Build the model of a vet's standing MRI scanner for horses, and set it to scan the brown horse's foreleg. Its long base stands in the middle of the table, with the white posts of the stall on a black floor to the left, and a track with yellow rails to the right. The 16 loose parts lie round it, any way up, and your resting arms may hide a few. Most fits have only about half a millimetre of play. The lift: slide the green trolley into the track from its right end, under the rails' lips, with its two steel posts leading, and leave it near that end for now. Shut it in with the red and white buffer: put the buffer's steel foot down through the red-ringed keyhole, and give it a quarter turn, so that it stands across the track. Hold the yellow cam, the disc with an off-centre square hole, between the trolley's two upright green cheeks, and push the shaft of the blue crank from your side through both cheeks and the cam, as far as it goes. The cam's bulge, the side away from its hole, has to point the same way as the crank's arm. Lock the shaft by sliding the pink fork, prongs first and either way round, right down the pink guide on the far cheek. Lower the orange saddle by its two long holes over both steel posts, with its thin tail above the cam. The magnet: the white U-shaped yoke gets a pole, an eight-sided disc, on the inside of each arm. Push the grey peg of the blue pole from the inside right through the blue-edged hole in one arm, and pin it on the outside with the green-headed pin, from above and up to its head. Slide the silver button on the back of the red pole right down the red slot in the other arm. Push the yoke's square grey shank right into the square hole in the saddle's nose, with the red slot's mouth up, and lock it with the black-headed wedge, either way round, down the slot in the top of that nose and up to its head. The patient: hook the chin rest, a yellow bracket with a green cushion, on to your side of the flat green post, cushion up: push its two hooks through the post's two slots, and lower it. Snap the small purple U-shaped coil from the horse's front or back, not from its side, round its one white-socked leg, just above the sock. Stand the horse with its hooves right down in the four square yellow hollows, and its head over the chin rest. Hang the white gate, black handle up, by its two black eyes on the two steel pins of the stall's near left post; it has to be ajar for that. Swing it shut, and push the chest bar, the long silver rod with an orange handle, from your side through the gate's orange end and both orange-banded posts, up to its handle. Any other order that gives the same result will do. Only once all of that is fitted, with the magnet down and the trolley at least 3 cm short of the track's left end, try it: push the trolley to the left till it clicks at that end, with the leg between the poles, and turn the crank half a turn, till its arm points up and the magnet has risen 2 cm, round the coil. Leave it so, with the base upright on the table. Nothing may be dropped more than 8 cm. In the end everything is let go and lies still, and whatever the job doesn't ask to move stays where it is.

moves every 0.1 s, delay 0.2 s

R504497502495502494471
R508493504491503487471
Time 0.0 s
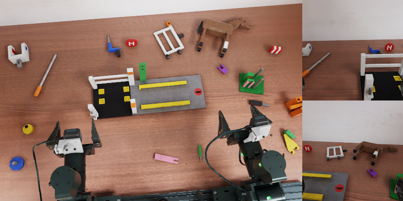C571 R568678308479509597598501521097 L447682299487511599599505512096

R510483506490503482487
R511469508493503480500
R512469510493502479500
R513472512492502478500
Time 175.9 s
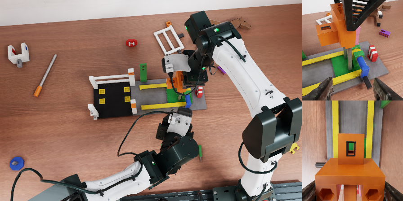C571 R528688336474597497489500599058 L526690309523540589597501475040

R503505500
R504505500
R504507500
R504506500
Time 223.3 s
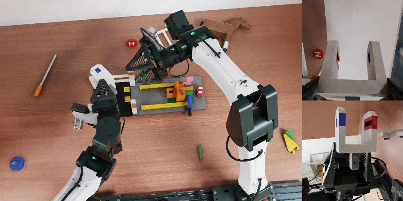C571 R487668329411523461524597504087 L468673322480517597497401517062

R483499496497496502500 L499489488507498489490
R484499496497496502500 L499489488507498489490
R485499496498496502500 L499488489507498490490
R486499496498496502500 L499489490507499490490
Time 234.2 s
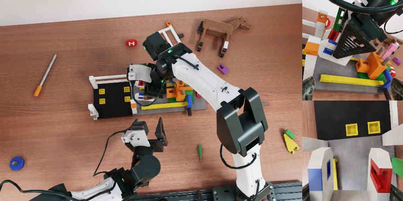C571 R497708333463593493497506600062 L503693304513523596594466496076

R515529502503496489490 L524503504503510515500
R518524502501498491490 L522500503504509512500
R515520502501499493490 L518496503503506507500
R512518501500500494490 L516495503503505505500
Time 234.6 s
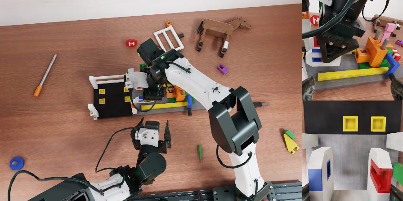C571 R497714333470595497489499599062 L508698304518527595598486486076

R510515501499501494490 L515495503503505504500
R509513502499501495490 L515498503503505505500
R509513502499502495490 L516497503503505505500
R509513502499502495490 L516497504503504504500
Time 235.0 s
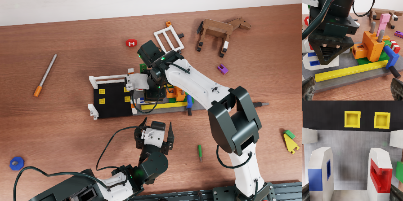C571 R498715333471596498487499599062 L510700304520528594598496480076

R508513501499502495490 L515495504503504503500
R507510501499502496490 L513493503502503501500
R505506500 L511491503502502498500
R503502500 L510490503502501497500
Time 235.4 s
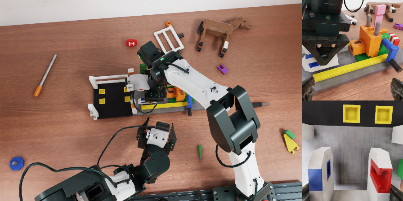C571 R500718333474596498487499599062 L512702304522530593597504476076

R501501499 L509490503502500497500
L509490504502500497500
L507492503502500497500
L503496501
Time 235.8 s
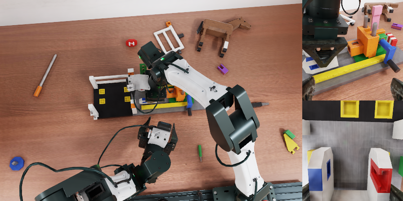C571 R500718334475597498488499599062 L514701305523529593597504475076

L501498500
hold
hold
hold
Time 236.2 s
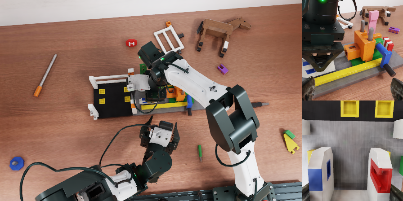C571 R500718334475597498489499599062 L515700305524528593597502474076

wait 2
R497500498
R494500497
R492500497
R494500498
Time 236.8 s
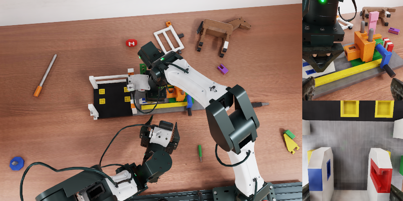C571 R500719334475597498489499599062 L515700305524528593597502474076

R495500499500498501490
R498500499
R500500499
hold
R499500498
R499500498
R499500498
R499500498
R499500498
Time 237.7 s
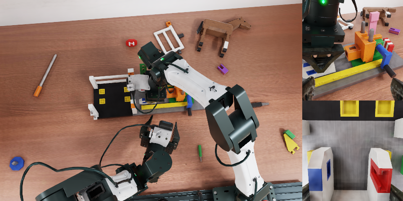C571 R501719334476597498490500599062 L515700305524528593597502475076

R499500498
R498498500
hold
hold
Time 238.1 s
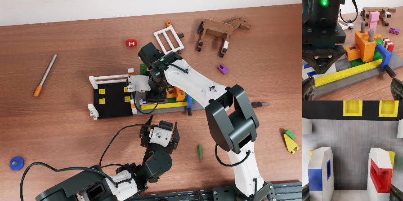C571 R501719333476597497488500599062 L515700305524528593597502475076

R499499501
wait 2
R496498499
R493498498501500501490
R496498501
R499498502
R502498503
R505499503501501500490
R504499502
R506499502
R508498502
R509498502
R506496502
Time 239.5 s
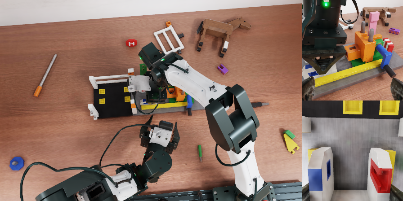C571 R501720333476597497488500599062 L515700305524528593597502475076

R506495502
R506495502
R506495502
R506495502
R506495501
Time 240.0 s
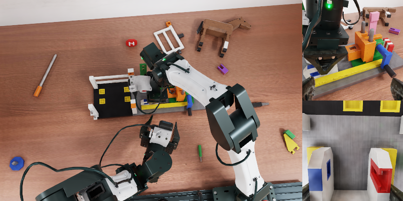C571 R502720333475597496488501599062 L515700305524528593597502475076

R505495502
R502495502
R501495504
R501495504502501499490
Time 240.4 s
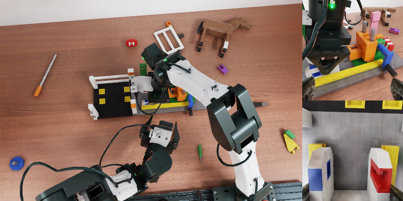C571 R503720333475597496488501599062 L515700305524528593597502475076

R501495504
R500495504
R500496503
R499497503
R499497503
R499498502
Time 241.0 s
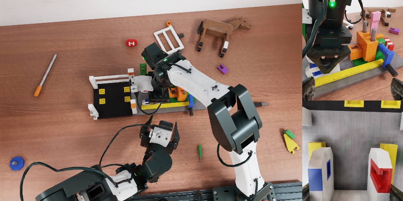C571 R503720333475597497488500599062 L515700305524528593597502475076

R499498503
R498498502
R498498502
R498498502
R498498501
R498499500
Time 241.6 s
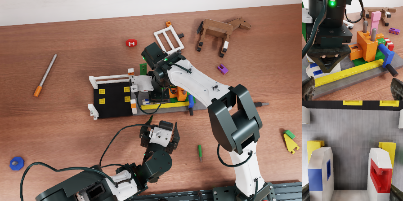C571 R503720333476597498488499599062 L515700305524528593597502475076

R498499500
R498499500
R498499500
R498500499
R498500499
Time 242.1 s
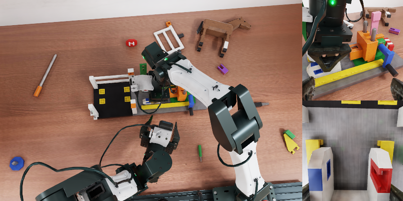C571 R504719334477597498488499599062 L515700305524528593597502475076

R498500499
R498500499
R498500499
R503500500
R509500501
R513500501
R518501500
R522502500
R523503501501500499490
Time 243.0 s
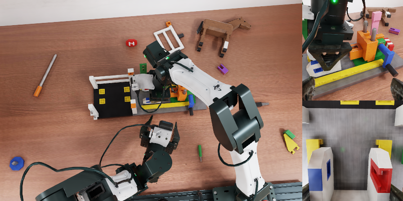C571 R504719334475597497489500599062 L515700305524528593597502475076

R517504500
R516504499
R514503499
R515504499
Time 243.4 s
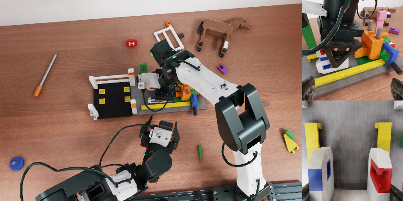C571 R509718335474597497491500600062 L515700305524528593597502475076

R513504499
R513504499
R513503499
R511503499
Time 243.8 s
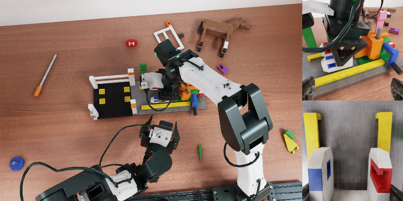C571 R511718335474597497491500600062 L515700305524528593597502475076

R509503499
R507503499
R507503499
R507503499
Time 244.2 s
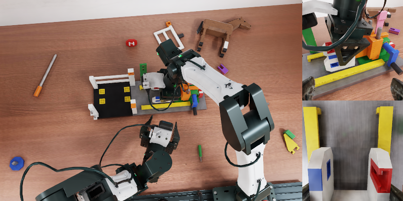C571 R513718335474597497491500600062 L515700305524528593597502475076

R507503499
R506503499
R504503499
R502502499
R501502499
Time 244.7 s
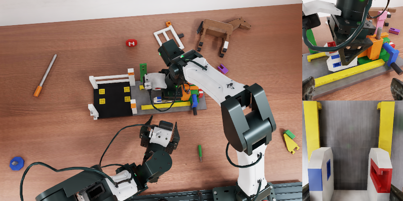C571 R514719335474597498490500599062 L515700305524528593597502475076

R501502499
hold
hold
hold
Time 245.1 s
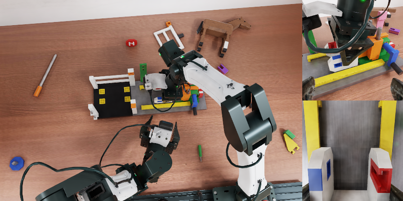C571 R514719335475597498489499599062 L515700305524528593597502475076

R500501499500500500514
R500501499500500500512
R500501499499500500508
R499503498
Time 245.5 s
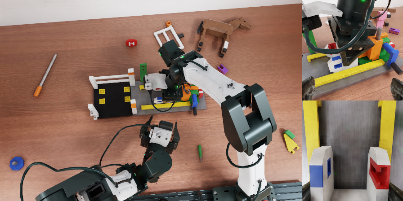C571 R515719335475597499489498599069 L515700305524528593597502475076

R499504498
R499503498
R499503498
R499503498
R499503498
R499503499
R499503499
R499503499
R499503500
R500503500
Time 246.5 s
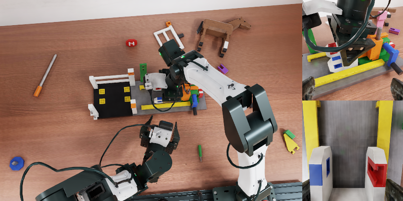C571 R514718335474597499489498599073 L515700305524528593597502475076

R500502500
R499501501
hold
hold
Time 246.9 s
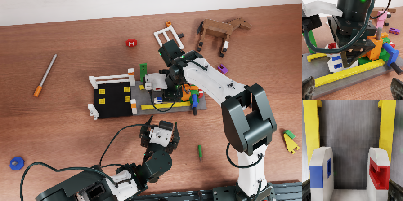C571 R514719335475597498489499599073 L515700305524528593597502475076

hold
hold
hold
hold
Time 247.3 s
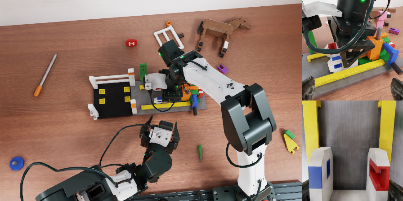C571 R514719335475597498489499599073 L515700305524528593597502475076

hold
R503489499
R505478498
R507468500
R507459504503500502500
R514445501506501503469
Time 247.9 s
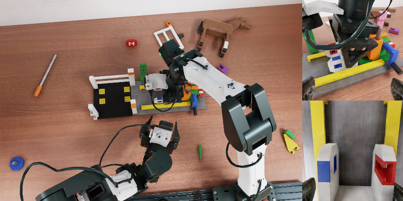C571 R516718334477597495490503599073 L515700305524528593597502475076

R519433498509502504469
R531431491509502501482
R544428488510503497482
R553441492512502493482
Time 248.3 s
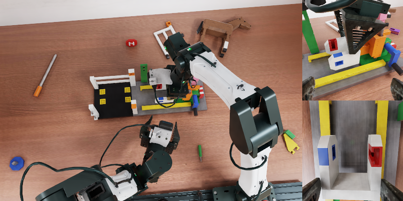C571 R519708333476597495491503600062 L515700305524528593597502475076

R559459497512501488490
R559466502513501486490
R563475504513500482490
R569480504512500478490
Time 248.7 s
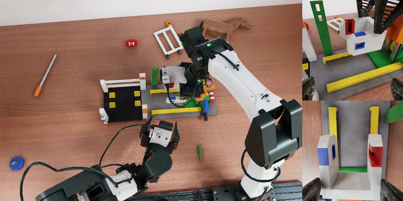C571 R529697330477597496493502600062 L515700305524528593597502475076

R572481503512500476490
R576481502512499473490
R580482501511499471490
R580483500510499470483
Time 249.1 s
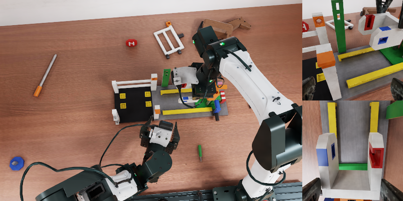C571 R540696329484599497492501600061 L515700305524528593597502475076

R568495495505498473500
R557507492501497476500
R500500500500500500500
R500500500500500500500
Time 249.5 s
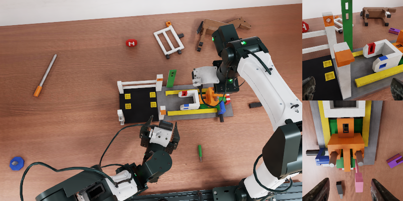C571 R561693331509599505492495600043 L515700305524528593597502475076

R495498502
R500502498
R500502498
R500502498
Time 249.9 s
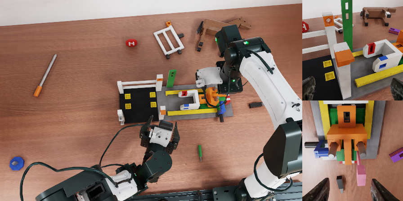C571 R563693332511599505493495600043 L515700305524528593597502475076

R509497491499503503500 L493487499498498504500
R518493483499507508500 L485475497495497508500
R522490479499509510500 L485458498498496504500
R521485476501509511500 L484451510500497499500
R516483475502508512500 L476461518497499502500
R514484473502508513500 L471467521495502505500
